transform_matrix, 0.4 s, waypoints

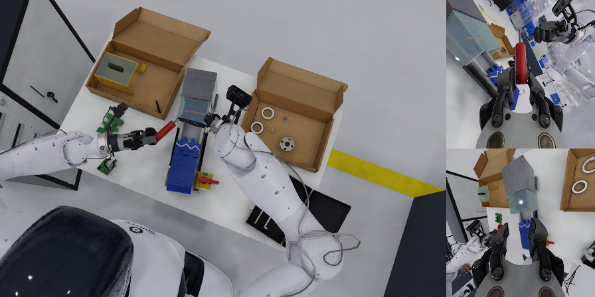R 503 -36 298, 47 44 -77, -1 -87 -50, 40. L 402 130 215, 50 -87 2, -47 -24 85, 25. Camera 174 -186 1321, 24 9 -97, 36 -93 1
right matrix: 0.883 -0.005 0.469 0.503 -0.239 -0.866 0.440 -0.036 0.404 -0.501 -0.766 0.298; gripper: 0.040
left matrix: 0.733 -0.465 0.497 0.402 0.435 -0.242 -0.867 0.130 0.524 0.851 0.025 0.215; gripper: 0.025

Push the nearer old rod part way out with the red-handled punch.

right matrix: 0.883 -0.007 0.469 0.503 -0.240 -0.866 0.439 -0.037 0.403 -0.500 -0.766 0.297
left matrix: 0.720 -0.180 0.670 0.434 0.686 0.037 -0.727 0.051 0.106 0.983 0.150 0.240; gripper: 0.008
